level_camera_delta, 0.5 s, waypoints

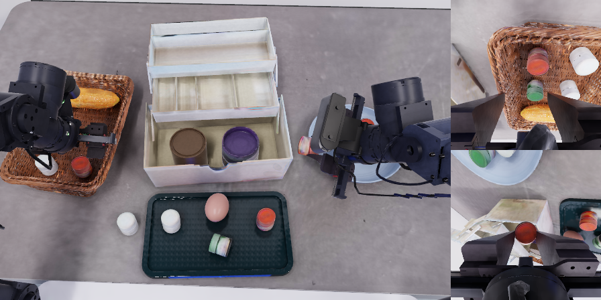R 155 588 399, -53 72 45, -27 36 -89, 32. L -267 620 426, 6 90 44, -99 2 10, 55. Camera 715, 0 83 56, 100 0 0

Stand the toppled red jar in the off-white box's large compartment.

R469445555531433435486 L499500500500500501499
